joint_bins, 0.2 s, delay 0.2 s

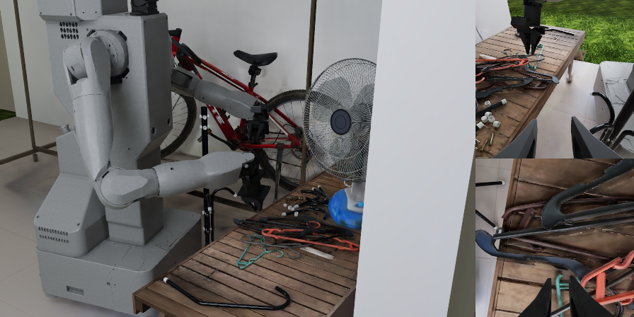R joints -22 -25 48 95 26 -45 66, 500 13 99, 7 38 -92, 99 -11 3, 15. L joints -31 55 13 -98 39 -13 79, 364 373 238, 13 -95 -28, -99 -13 -1, 29. Camera 996 -1599 904, -32 88 -34, 94 34 0

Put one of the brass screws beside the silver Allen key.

121 153 133 103 141 130 130 46 128 128 128 128 128 128 128 84
